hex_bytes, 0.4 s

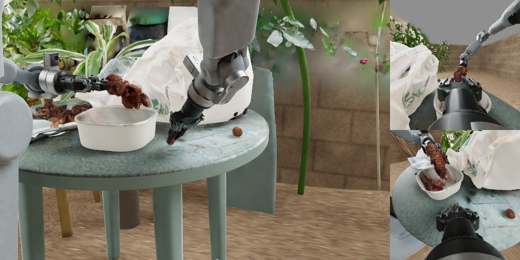R -61 328 1015, -42 74 53, 78 0 62, 13. L -233 204 1110, 90 -1 -43, -43 -1 -90, 29. Camera 359, 0 29 96, 100 0 0

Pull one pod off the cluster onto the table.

7B87FC857800801808FFF800800800800800800FFF
